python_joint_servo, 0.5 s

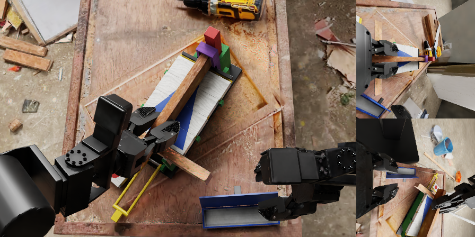R joints -19 -74 53 -144 -38 46 13, 245 -114 88, 14 55 -82, 97 -25 0, 39. L joints -41 50 -61 -121 65 44 15, 429 19 124, 47 -57 -68, -77 -64 0, 19. Camera 141 -52 849, 36 5 -93, -29 -94 -17
right.servo_j([-0.329, -1.285, 0.928, -2.512, -0.671, 0.804, 0.224])
right.gripper.move(0.039)
left.servo_j([-0.715, 0.870, -1.066, -2.114, 1.136, 0.769, 0.266])
left.gripper.move(0.019)

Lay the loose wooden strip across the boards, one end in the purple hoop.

right.gripper.move(0.040)
left.servo_j([-0.728, 0.841, -1.068, -2.091, 1.135, 0.781, 0.268])
left.gripper.move(0.006)
